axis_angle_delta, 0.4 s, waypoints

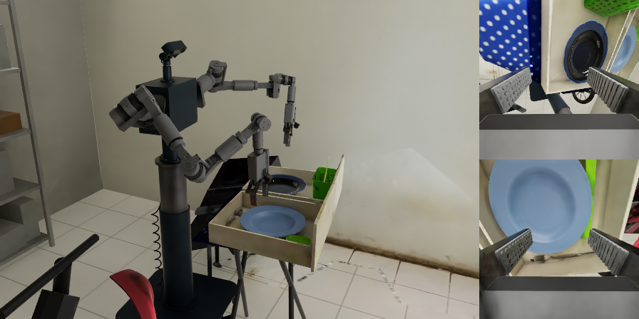R 490 -287 144, 4 2 -100, -20 -98 -2, 80. L 455 262 198, 5 -43 -90, 12 -89 44, 79. Camera 939 -1738 866, -32 88 -34, 94 34 0

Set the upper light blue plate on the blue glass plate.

right position: 2.6 -6.1 -4.6; rotation: -0.83 0.31 0.47 10.0; gripper: 8.1
left position: 0.0 0.0 0.0; rotation: 0.41 -0.64 0.65 0.2; gripper: 8.0
